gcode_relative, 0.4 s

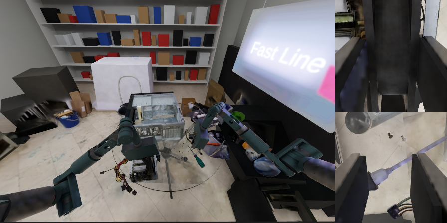R 545 -164 96, 2 20 -98, 99 -12 -1, 22. L 425 98 121, 3 -20 -98, 13 -97 21, 24. Base. Camera 104 2 695, 80 -1 -61, 0 -100 1

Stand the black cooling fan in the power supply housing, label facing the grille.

T1 G91 G1 X0.0 Y0.0 Z0.0 A0.0 B0.0 C0.0 S20.6
T2 G91 G1 X6.4 Y-4.6 Z-6.0 A-0.4 B-0.2 C0.1 S11.9
